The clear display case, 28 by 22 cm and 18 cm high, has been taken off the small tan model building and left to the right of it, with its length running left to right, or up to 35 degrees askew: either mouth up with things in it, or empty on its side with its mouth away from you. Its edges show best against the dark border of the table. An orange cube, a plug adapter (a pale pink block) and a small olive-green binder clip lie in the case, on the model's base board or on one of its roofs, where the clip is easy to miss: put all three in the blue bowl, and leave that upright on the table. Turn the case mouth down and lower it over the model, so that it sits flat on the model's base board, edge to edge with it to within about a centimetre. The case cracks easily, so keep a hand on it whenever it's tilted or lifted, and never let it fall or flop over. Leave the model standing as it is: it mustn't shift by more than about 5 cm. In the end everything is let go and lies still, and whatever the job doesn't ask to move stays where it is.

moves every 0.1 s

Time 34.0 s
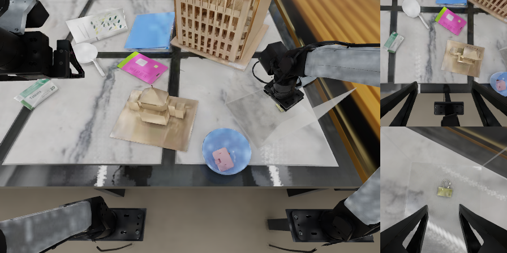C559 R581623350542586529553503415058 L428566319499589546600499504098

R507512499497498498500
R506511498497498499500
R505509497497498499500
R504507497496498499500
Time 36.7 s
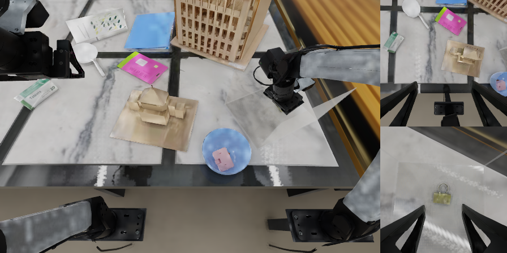C559 R585631351545587522547498412069 L428566319499589546600499504098

R508511506503511500500
R506505505503508500500
R506503505503505500500
R505503505503504500500
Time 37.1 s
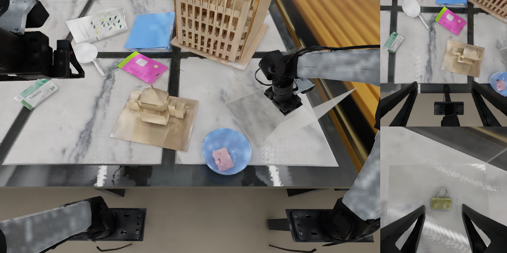C559 R587634352546587519542498409069 L428566319499589546600499504098

R505506504503503500500
R504507504502502500500
R504508503
R504508502
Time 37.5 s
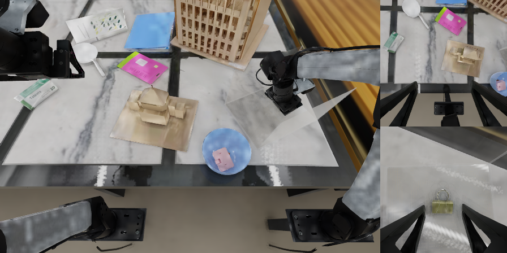C559 R589635353546587519541499409069 L428566319499589546600499504098

R503506501
R502504500
R501503500
R501503500
R501503500
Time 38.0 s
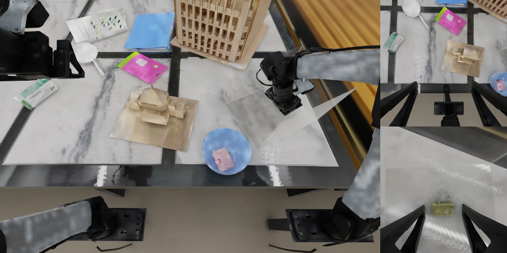C559 R589636353546587519540499408069 L428566319499589546600499504098

R501503499
R502502498
R502502497
R502502497
R501502497
R501502497
R501502497
R501502497
R501502497500500499494
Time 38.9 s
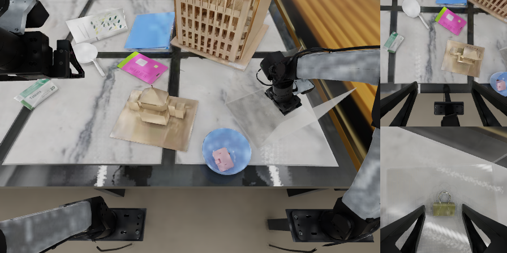C559 R589636354546587520540500408068 L428566319499589546600499504098

R501502497500500499494
R501501498500500499489
R501500498500500499489
R501500498500500499489
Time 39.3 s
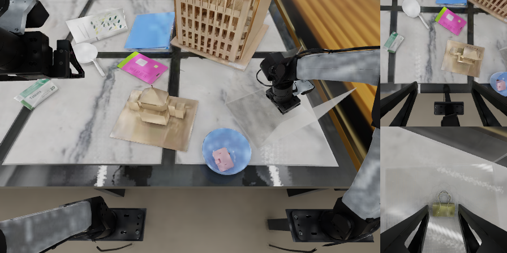C559 R589637354546586520540500408053 L428566319499589546600499504098

R501500498500500499489
R501500498500500499489
R500500498500500499489
R500500498500500500489
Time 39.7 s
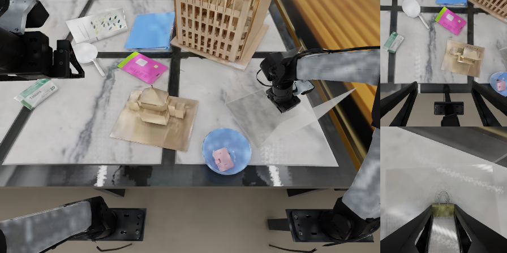C559 R589637354546586520540500408039 L428566319499589546600499504098

R500500498499500500489
R500500498499500500489
R500500498500500500494
R500500498500500500494
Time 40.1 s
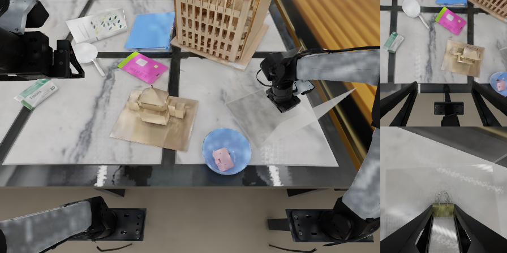C559 R589637354546586520540500408038 L428566319499589546600499504098

R491480491502501500494
R481460485505501501504
R473441483509502502500
R466426487514501503500
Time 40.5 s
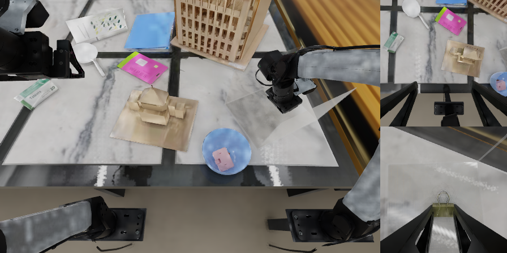C559 R585629348547586519540498409038 L428566319499589546600499504098

R466422489516502504500
R466422492517503505500
R466422492518503506500
R467422491518503506500
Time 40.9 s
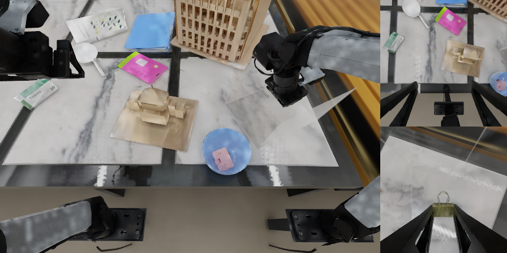C559 R575609342545585526541506409038 L428566319499589546600499504098

R467422489518503507500
R468422489517503508500
R469435483513498509500
R470449478508494509500
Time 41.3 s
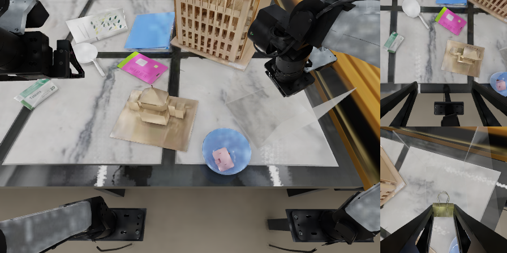C559 R565590337541584535542516411038 L428566319499589546600499504098

R477463478504493508500
R475474474500489509500
R474481469496485510500
R472484462492480510500
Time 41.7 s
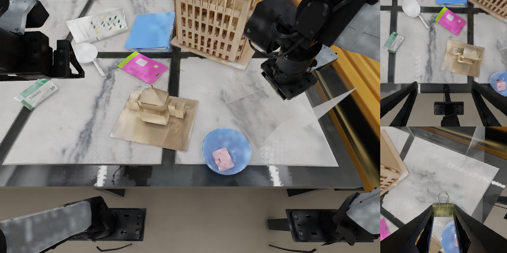C559 R557585330532587537551517416038 L428566319499589546600499504098

R472487458490478509500
R473491456489476508500
R473493455488476507500
R474494455488476507500
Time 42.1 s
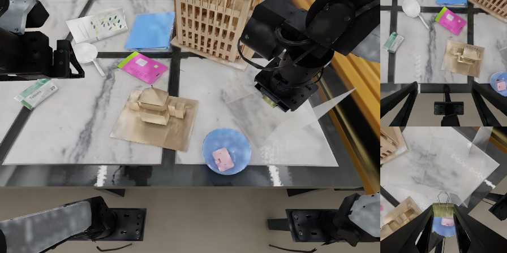C559 R548584319519593532568511428038 L428566319499589546600499504098

R474495456488475508500
R476499457487475508500
R477504457487475508500
R479513459487476509500
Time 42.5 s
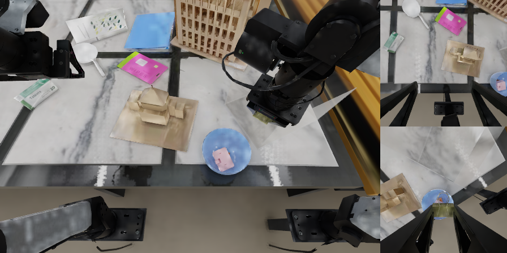C559 R541587308508597522583507444038 L428566319499589546600499504098

R480520461487477509500
R484514470490482508500
R483517475491484508500
R481521480492485509500
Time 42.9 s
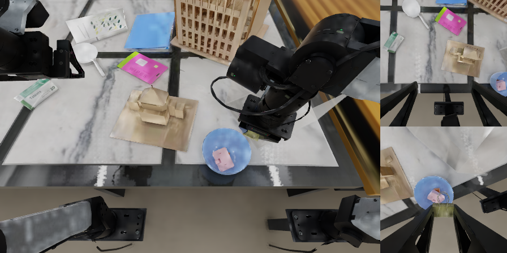C559 R535596301499599513590506457038 L428566319499589546600499504098

R483520481492487508500
R483522488494490505500
R481525496496493504500
R484525498497495501500
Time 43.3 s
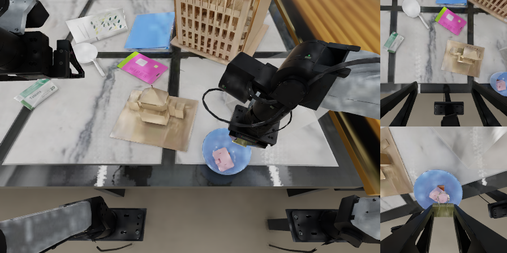C559 R530605301493599509593509464038 L428566319499589546600499504098

R488526497496497500500
R490522497497497501500
R491520497497498501500
R494516496497498500500
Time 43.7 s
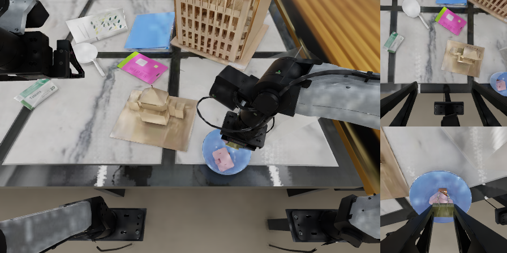C559 R528613302494600507593508464038 L428566319499589546600499504098

R495513496
R496511496
R497510497
R498509497
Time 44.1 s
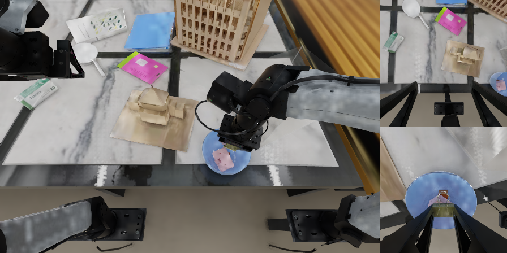C559 R527616303495600507593508464038 L428566319499589546600499504098

R498509497498499501500
R498509498
R498509498
R498506497
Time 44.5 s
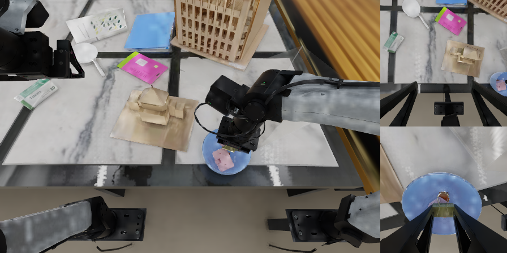C559 R527619303495600507593507465038 L428566319499589546600499504098

R498503496
R498501496
R498500496
R498500496
R498500496
R498500496
R498500496
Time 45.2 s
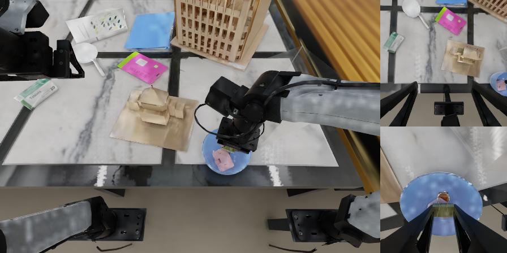C559 R527620303495600506593507465038 L428566319499589546600499504098

R498500497
R499500498
hold
hold
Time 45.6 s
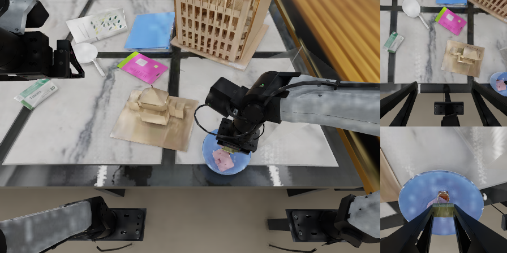C559 R527620302494600505593507465038 L428566319499589546600499504098

hold
hold
R499498500500501501514
R499498500501501501514
R500483499503501504509 L513505501502505499500
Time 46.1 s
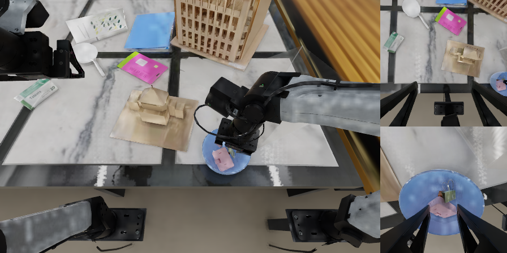C559 R526620302494600505594508465051 L428566320499589546600499503098

R502468499505501507500 L526511502505509499500
R502453499508501510500 L536516502506513498500
R501458499507501509500 L528511498504510497500
R504459502505500508500 L529511499504510496500
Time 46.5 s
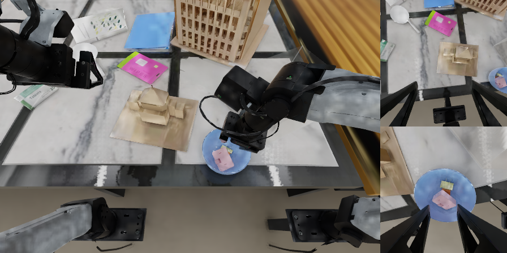C559 R527611302486598511593517466051 L437571321506586551600499491098

R506457506504499507500 L534513501506512496500
R506448510505498509500 L541517501506514495500
R504443520505495509500 L541517499506514495500
R505446525502493508500 L541517499505514494500
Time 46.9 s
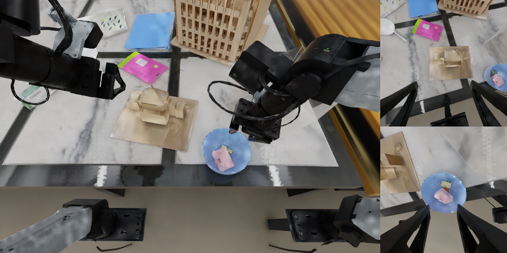C559 R531599305482598511592521467051 L449576322516581556597498475098

R506452529500491506500 L541517498504513494500
R502469522499491504500 L530512498503510495500
R502474521499490504500 L530513498503510495500
R505471522499489505500 L533513499504511494500
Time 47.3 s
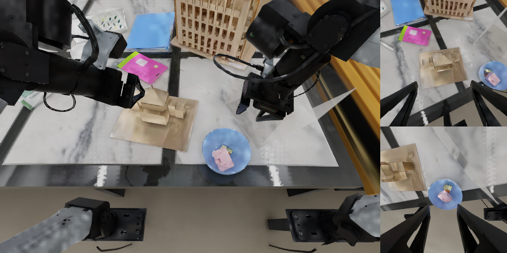C559 R534589313479597507593523472051 L460580323527577557593496463098

R507464529500489507500 L540517498504513494500
R504471522501490506500 L530514497502510495500
R506474522503490508500 L531514497502510495500
R511475523505489509500 L535514499503511494500
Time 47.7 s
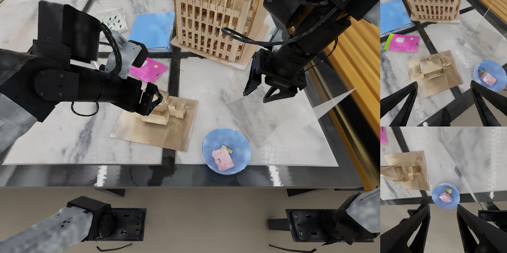C559 R538581321473596506594528479051 L470585324537573558587494451098

R515471529507489511500 L541518498503513493500
R511477521506490509500 L530516496501509495500
R513481520507490508500 L531518496500509495500
R518484521507490508500 L535520498501510494500
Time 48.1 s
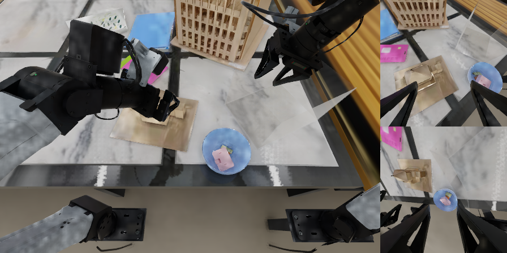C559 R544575329465593510592536487051 L482588325548567557580493441098

R523483526508490509500 L541524498500512494500
R517485520507491508500 L530522496498509496500
R517488518507491507500 L530520496499509496500
R521490519508491507500 L534519498500510494500
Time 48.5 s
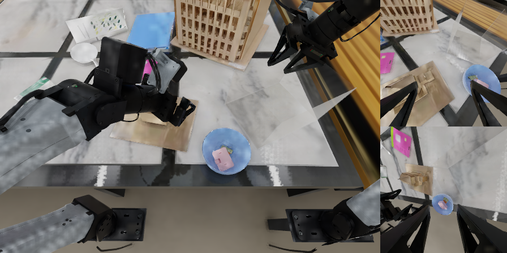C559 R553572337458590513590543495051 L493593326557562554573492432098

R527491523509491508500 L540523498500511494500
R521492519507493506500 L530523495498509496500
R519491520509492506500 L530522494498508496500
R521491521510491507500 L533520497500509495500
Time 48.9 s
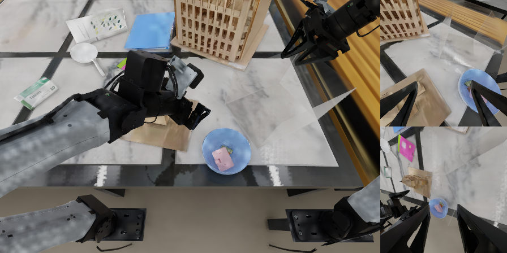C559 R562572344453587517588547501051 L504598327566556551566490425098

R527491524512491507500 L539524497500510494500
R521492520510493506500 L528524494497508497500
R519492520511492505500 L529523493497508497500
R521490523513491506500 L533520496499509495500
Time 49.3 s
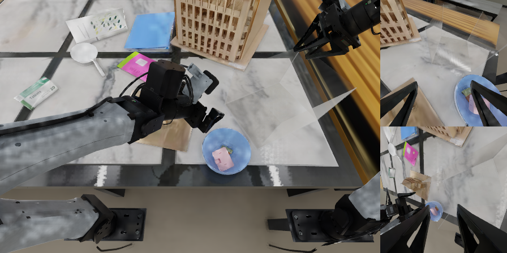C559 R572572350449583522586550509051 L515603327573551546559489420098

R526490526515490506500 L539524496500510494500
R521492521512492505500 L528522495498508496500
R520492520514491504500 L527521495498507497500
R522491521516491504500 L530518497499507496500
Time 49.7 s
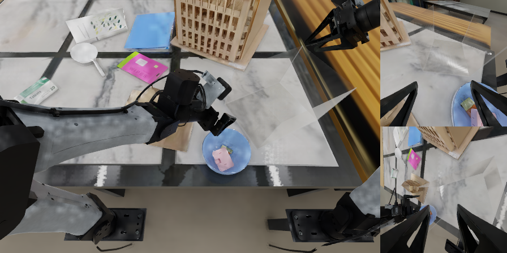C559 R581573357445579528583551520051 L525609328578546541552488415098

R525490524518490504500 L535519498499508496500
R531492526519490503500 L531515500499506496500
R532494525520489503500 L527505504500504496500
R532494523520489503500 L524501506500503496500
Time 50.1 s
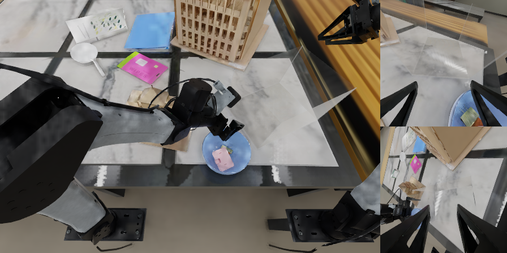C559 R593573365442573536581549533051 L533616327581546536547486413098

R533495520521489502500 L519499506501502497500
R534496517521490501500 L515499504500502497500
R534497515521490501500 L513498503
R535499512520491501500 L511496503
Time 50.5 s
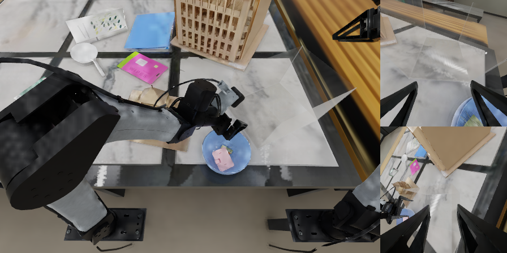C559 R607575370439566544578542546051 L536618328582545536546486412098

R536501510520491501500 L509495502
R537502508519492501500 L508494502
R525499506516493501500 L508494502
R520506505515491502500 L506496501
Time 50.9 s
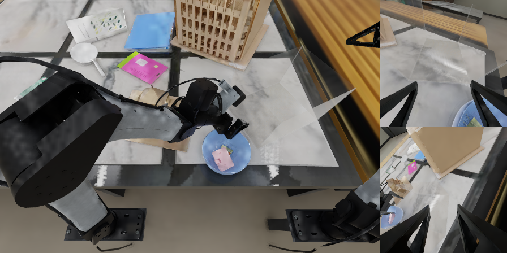C559 R620579371437560550576534555051 L537618329582544536546486412098

R518513504515490503500 L505497500
R519520505515489504500 L505497500
R512529503512489507500 L505497500
R504533502510489509500 L505497500
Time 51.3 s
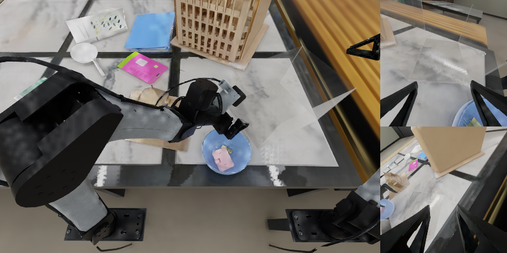C559 R626589372431552550570530565051 L537618329582544536546486412098

R495532500508489510500 L505497500
R490535498507490512500 L505497500
R488536497507491512500 L505497500
R488532497507492512500 L504497500
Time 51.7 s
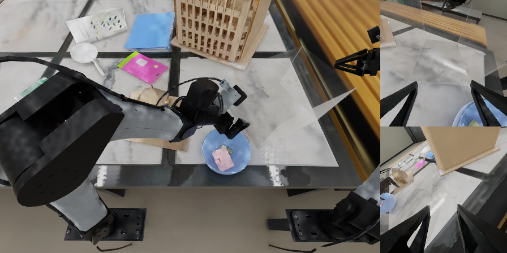C559 R624602371421544544559534573051 L538617329583544535545485412098

R492520500507494509500 L502498500
R491515500509495507500
R489511498508496506500
R489509497508497506500
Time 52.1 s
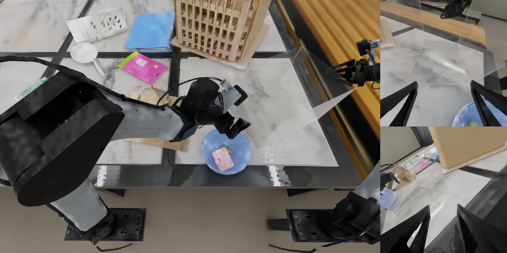C559 R622610369417537541553534577051 L538617329583543535545485412098

R491504498507498505500
R492499499507499504500
R493495500507499504500
R492493500506499503500
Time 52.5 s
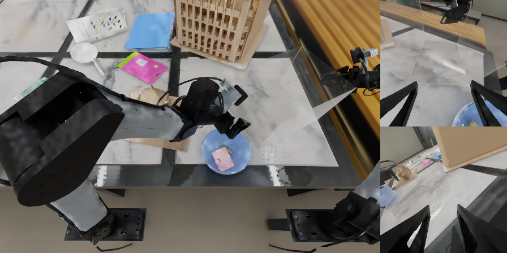C559 R620615368415534541551533579051 L538617329583543535545485412098

R493491501507499503500
R492493500506499503500
R492490502506499503500
R494488502505499502500
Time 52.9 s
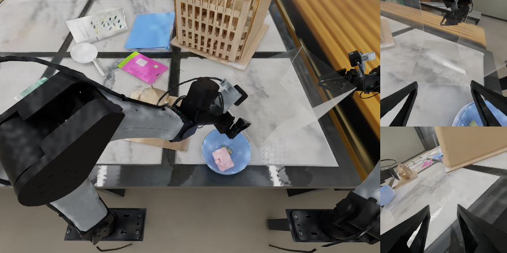C559 R619617367414531541550532580051 L538617329583543535545485412098

R495486503505499502500
R495487504505499501500
R495487504504500502500
R495487504503500502500
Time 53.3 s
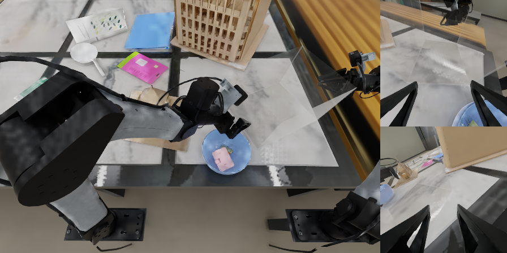C559 R619617367414531541550530581051 L538617329583543535545485412098

R495487504503500502500
R495488504503500502500
R495488504503500502500
R495488504503500502500
R495488504502500502500
R495488504502500502500
R496489503
R497489503
